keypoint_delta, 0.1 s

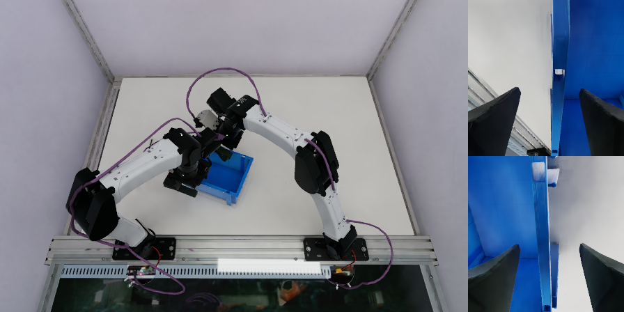R -39 840 488, -38 92 6, 38 10 92, 61. L -127 838 362, -16 98 7, 40 0 92, 61. Camera 939, -1 87 49, 100 1 0

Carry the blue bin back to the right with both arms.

R495517502497497501490498495 L504518503492497504501501510
